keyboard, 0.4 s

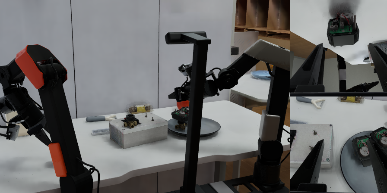R 121 356 1317, -48 34 81, 86 0 51, 63. L -294 445 1079, 54 84 9, -8 -5 100, 69. Camera 528, 0 26 96, 100 0 0

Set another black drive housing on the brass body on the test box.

L> a2 f6 s3 k1 q3 l4
